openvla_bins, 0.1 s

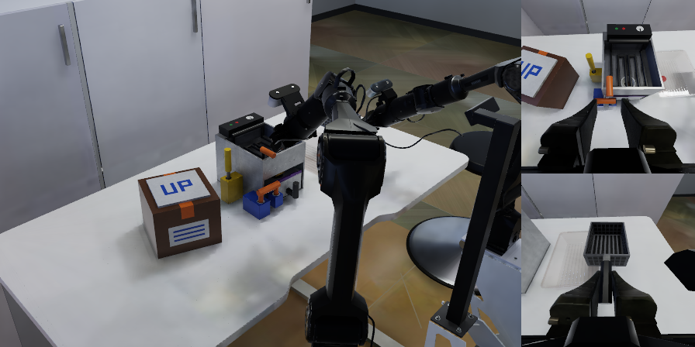R 283 -138 1458, -52 18 83, 76 -34 55, 16. L 49 -69 1197, -43 41 80, 74 -34 57, 36. Camera 762, 0 -86 -52

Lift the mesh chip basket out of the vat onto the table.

135 128 136 128 129 128 0 128 128 128 128 128 128 89
